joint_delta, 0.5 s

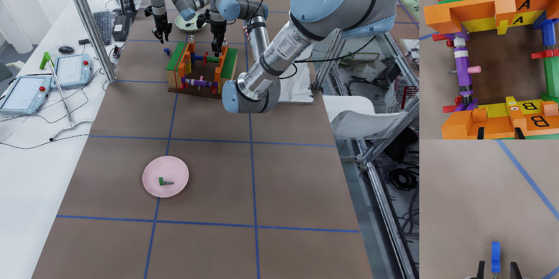R joints 56 -42 60 -79 125 -276, 712 -278 95, 1 0 -100, -66 -75 0, 34. L joints -28 -148 -100 -62 -109 -52, 382 -3 216, -1 6 -100, -28 -96 -5, 40. Camera 377 1112 1026, 3 -58 -82, -100 -4 0

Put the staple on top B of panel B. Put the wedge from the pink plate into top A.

R500500500500500500499 L477512488541494583501
